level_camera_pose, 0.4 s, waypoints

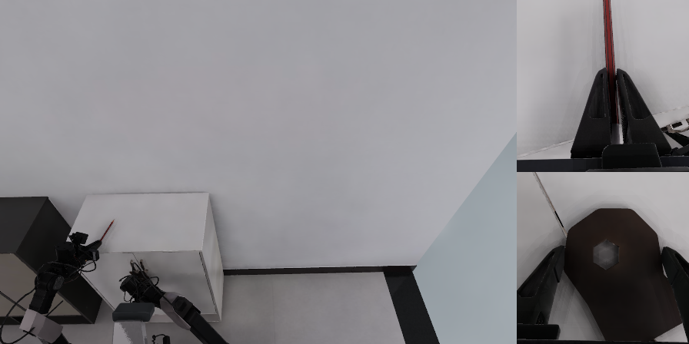R -562 1463 671, -36 62 70, -88 -47 -3, 77. L -677 1183 708, 21 42 88, 97 0 -23, 6. Camera 1701, 0 73 69, 100 0 0
R359866418464562570412453497077 L331796427521542588597500477006

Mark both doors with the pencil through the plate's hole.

R360865418464561570412452497036 L326797397536534587593493464000
